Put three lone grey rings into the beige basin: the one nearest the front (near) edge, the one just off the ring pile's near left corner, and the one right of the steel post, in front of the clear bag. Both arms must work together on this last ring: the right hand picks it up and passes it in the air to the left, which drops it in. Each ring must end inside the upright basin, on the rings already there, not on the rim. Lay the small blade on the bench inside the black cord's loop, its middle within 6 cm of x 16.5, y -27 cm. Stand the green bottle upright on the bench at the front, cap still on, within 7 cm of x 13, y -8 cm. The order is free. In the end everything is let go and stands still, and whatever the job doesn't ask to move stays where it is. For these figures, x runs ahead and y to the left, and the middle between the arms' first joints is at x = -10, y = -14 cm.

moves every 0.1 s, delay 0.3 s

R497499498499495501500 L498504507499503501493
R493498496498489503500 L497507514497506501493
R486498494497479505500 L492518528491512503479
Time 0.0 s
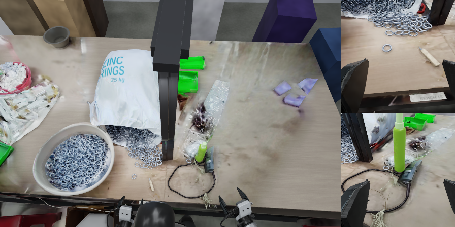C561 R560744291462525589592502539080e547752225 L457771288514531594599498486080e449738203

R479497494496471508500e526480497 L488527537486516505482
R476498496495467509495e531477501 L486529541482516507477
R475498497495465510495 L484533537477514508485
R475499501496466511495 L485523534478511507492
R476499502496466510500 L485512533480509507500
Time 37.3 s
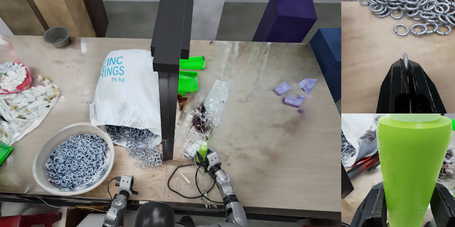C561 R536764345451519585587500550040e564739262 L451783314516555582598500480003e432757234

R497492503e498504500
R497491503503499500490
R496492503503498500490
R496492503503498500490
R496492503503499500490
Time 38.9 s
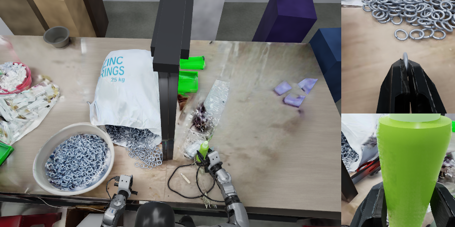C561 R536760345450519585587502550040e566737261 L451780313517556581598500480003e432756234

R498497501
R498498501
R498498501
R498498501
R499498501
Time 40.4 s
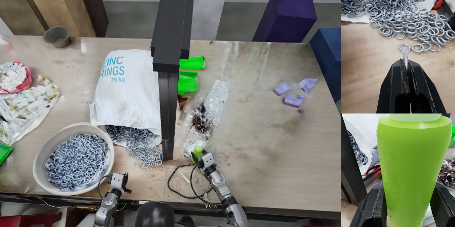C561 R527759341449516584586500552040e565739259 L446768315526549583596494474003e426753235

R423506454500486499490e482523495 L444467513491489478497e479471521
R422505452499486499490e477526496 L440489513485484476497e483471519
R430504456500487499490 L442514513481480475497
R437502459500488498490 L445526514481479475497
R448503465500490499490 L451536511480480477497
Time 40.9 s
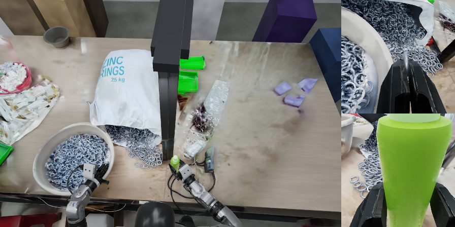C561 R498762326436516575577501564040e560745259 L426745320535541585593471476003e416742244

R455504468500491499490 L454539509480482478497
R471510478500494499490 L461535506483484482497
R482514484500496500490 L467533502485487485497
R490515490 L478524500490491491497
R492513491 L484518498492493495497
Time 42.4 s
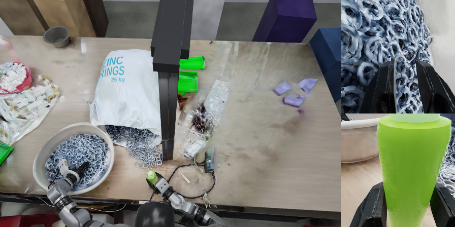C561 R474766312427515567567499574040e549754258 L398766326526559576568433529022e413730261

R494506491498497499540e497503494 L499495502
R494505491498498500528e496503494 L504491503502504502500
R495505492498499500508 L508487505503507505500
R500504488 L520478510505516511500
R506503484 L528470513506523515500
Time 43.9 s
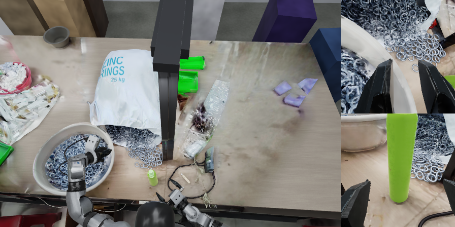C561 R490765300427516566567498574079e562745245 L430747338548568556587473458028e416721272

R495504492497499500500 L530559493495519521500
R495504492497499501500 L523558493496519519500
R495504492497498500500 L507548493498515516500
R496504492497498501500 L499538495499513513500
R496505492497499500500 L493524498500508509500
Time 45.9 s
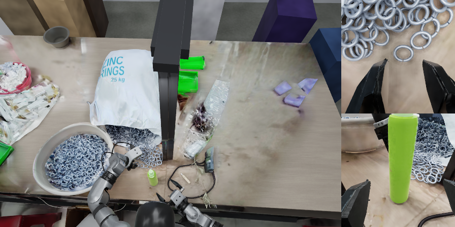C561 R490764299426515566566497575079e562746244 L453784331531593519560497420036e427732282

R496506492496499500500 L500493506
R496504492497499501500 L500493506
R496504492497499501500 L501493506
R496505492497499501500 L500494506
R496506492496499500500 L500493506
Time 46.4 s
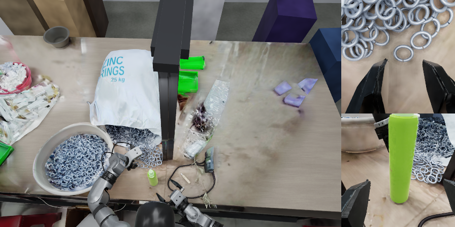C561 R490764299426515566566497575079e562746244 L453784331531593519560497420036e427732282

R496506492496499500500 L500493506
R496506492496499500500 L500494506
R496505492496499501500 L500493506
R496504492497499501500 L500493506
R496504493497499501500 L500494506
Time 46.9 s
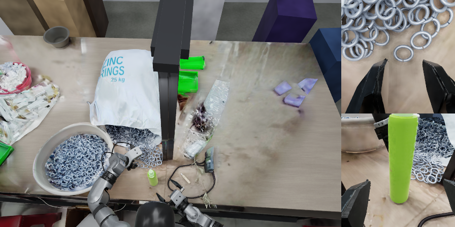C561 R490764299426515566566497575079e562746243 L453784331531593519560497420036e427732282

R496503493 L500493506
R496503494 L500493506
R497503494 L500493506
R497503494 L501498506502502500500
R497503494 L503502506502505500500
R497503494 L504510504502507500505
R497503494 L504514503501509501505
R497503495 L502515502501506501500
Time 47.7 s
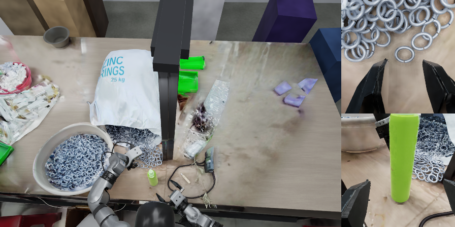C561 R490764299426515566566498575079e562746243 L453784332531593520559497419036e428732282

R498502497 L500515502
R499501498 L499511502
L500508502
L499504501
L499502501
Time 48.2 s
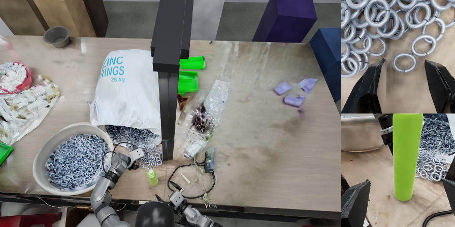C561 R489765298426516565566500575079e562746243 L455790333533593518552498415040e430734283

hold
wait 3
L499502499
L498504498
L498505497
L498505496
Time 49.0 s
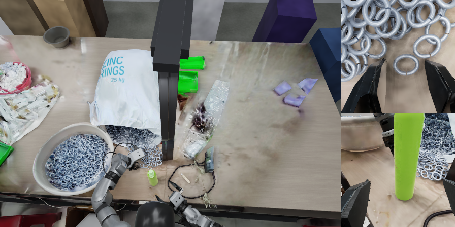C561 R489765297426516565566500575079e562746243 L455792333533593518552498415040e430735283

L498505496499499500492
L498505496498499500492
L498505495498499500495
L498505495
L498505495
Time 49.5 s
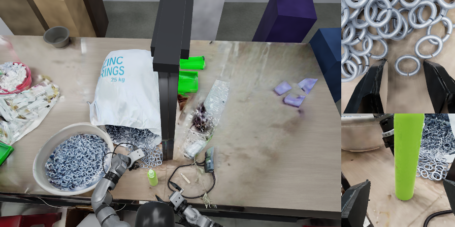C561 R489765297426516565566500575079e562746243 L455792333533592520552500414036e430735282

L498505495
L498505495498499500482
L498505495498499500482
L498505495498499500487
L498505495498499501487
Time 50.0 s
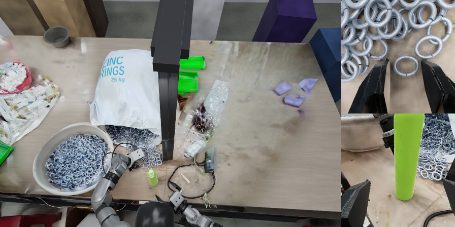C561 R489765297426516565566500575079e562746243 L455792333533592520551500414030e430735282

L498505495498499501487
L498505495
L498505495
L498505495
L498505495
L498505495
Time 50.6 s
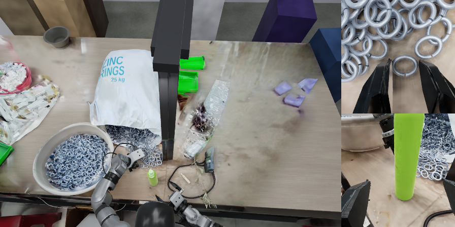C561 R489765297426516565566500575079e562746243 L455792333533592520552500414028e430735282

L498505495
L498505495
L498505495497499500514
L498506495497499500511
L498502497497499500508
L499498497
L499498497
L498499498
L498500499
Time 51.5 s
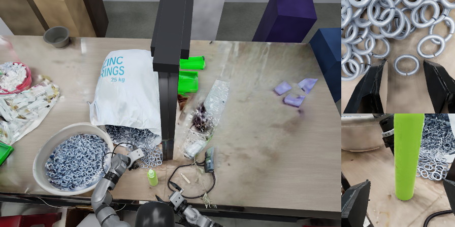C561 R489765297426516565566500575079e562746243 L454792333533592520552500415038e430735282

L498501499
L498502498
L498503498
L498503498
L498503498
L498503498
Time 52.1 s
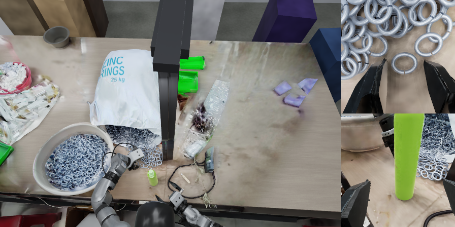C561 R489765297426516565566500575079e562746243 L454792333533593519552499415038e430735283

L498503497
L498503497
L498503497
L498503497
L498503497
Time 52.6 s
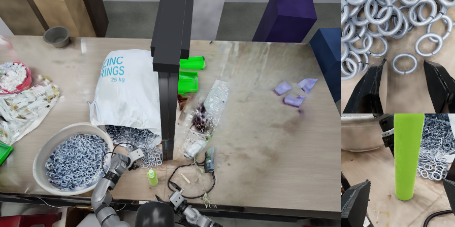C561 R489765297426516565566500575079e562746243 L454792333533592519552499414038e430735283

L498503497
L498503497499500501494
L498503497499500501494
L498503497499499500478
L498503496498499500481
L498503496498499500487
L498503496498499500487
L498503496498500500487
L499503496
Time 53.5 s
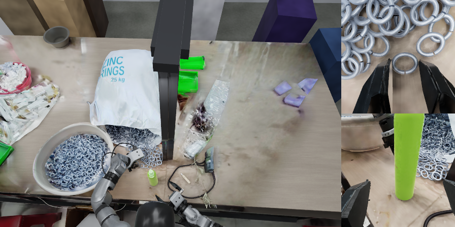C561 R489765297426516565566500575079e562746243 L454792333533592520552500414028e430735282

L498503496
L498503496
L498503497
L498498496
L497492496
L497480496
L497470498
L500470500
L503476501
L503486502
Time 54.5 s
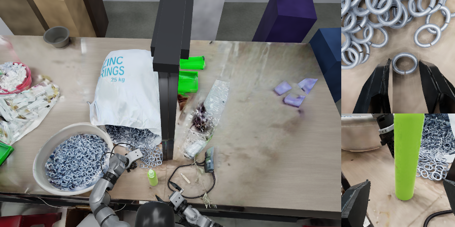C561 R489765297426516565566500575079e562746243 L452789332531593518552499415028e428734282

L502491502
L502494503
L502494503
L502494503
L502494503
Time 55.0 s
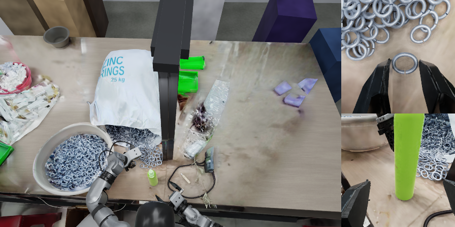C561 R489765297426516565566500575079e562746243 L451783331531594517552498414028e426730282

L502494503
L502494503
L502494503
L502494503
L502494503
L502494503
L501495503
L501497502
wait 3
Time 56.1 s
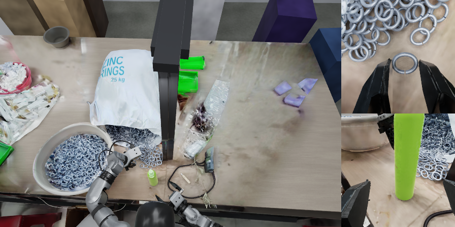C561 R489765297426516565566500575079e562746243 L452782332532593518552499414028e426730282

L502493503502499500490
L504486504503498499490
L499467509506496497490
L491452513508494496490
L479441515511488493490
L471438515512483490490
L462440515513480488490
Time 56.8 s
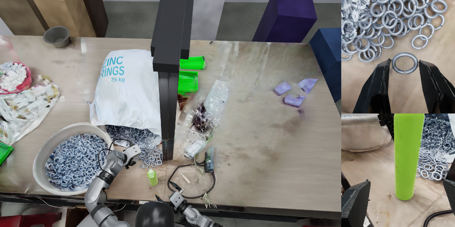C561 R489765297426516565566500575079e562746243 L452774334533591524555502416028e425727281

L456441516514479487490
L444460514514478487490
L438478511514479488490
L433504508514479488490
L434519506515479488490
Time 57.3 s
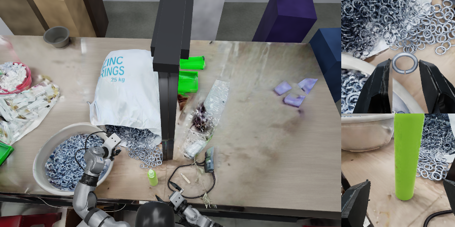C561 R489765297426516565566500575079e562746243 L435749341534580550576507436028e418720275

L443529503515480489490
L452527503516481491490
L465523503514485493490
L470520502511488494490
L479515501507492496490
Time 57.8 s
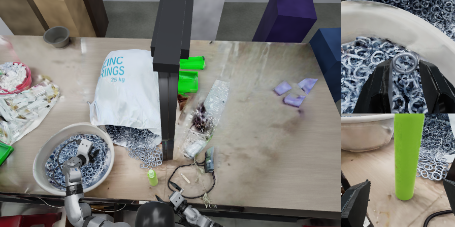C561 R489765297426516565566500575079e562746243 L408757341526564572594502465028e414725267

L483512498504494498490
L491508497502497501490
L496505497
L498503498499500501514
L500502499499500501514
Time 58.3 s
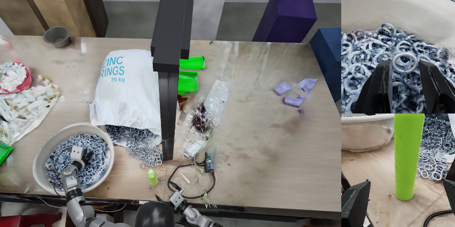C561 R489765297426516565566500575079e562746243 L398764342519552584598498480028e416732266

L499503498499500501510
L500505497
L501496494502500500500
L502489492506501499500
L505471491512501497500
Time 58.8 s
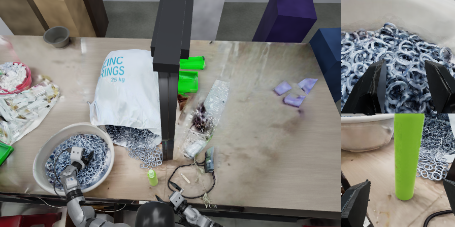C561 R489765297426516565566500575079e562746243 L398764342518551584598498480041e415732265

L506458491516501497500
L508451491517501497500
L510453491516501497500
L508461493513500498500
L507473494509500499500
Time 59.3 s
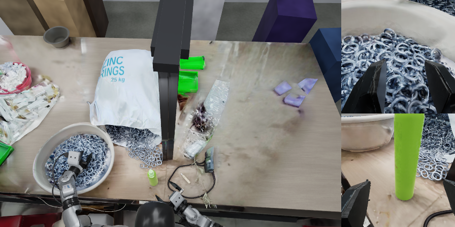C561 R489765297426516565566500575079e562746243 L398758338519542589598498481041e413732257

L504481498506501500500
L501491498
L499497499e501503499
L499498499
L499501498
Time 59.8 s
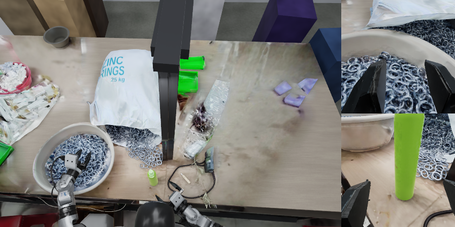C561 R489765297426516565566500575079e562746243 L401746335519528594598498480041e411731249

L499502498
L500502498
L499503498
L499503498
L499503498
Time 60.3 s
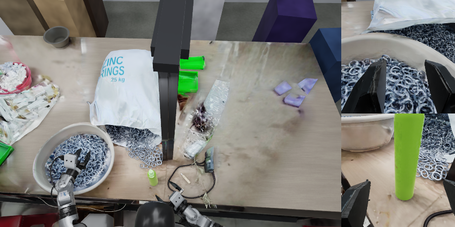C561 R489765297426516565566500575079e562746243 L401744335520526594598498480041e411732249

L499503498
L499503498
L499502498
hold
hold
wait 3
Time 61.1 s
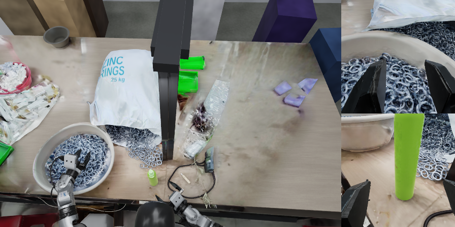C561 R489765297426516565566500575079e562746243 L401745335519527594598498480041e411732249

hold
hold
hold
hold
hold
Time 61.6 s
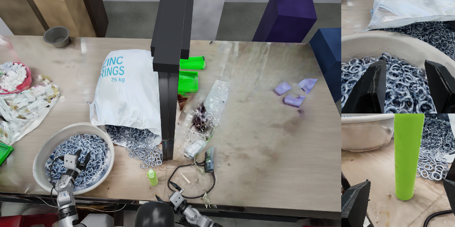C561 R489765297426516565566500575079e562746243 L401745335520527594598498480041e411732249

hold
hold
hold
hold
hold
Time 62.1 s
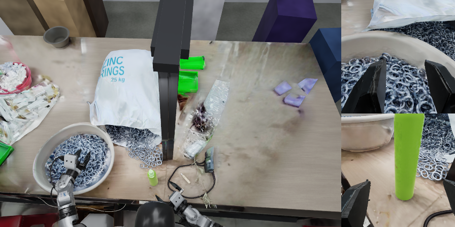C561 R489765297426516565566500575079e562746243 L401745335520527594598498480041e411732249

done
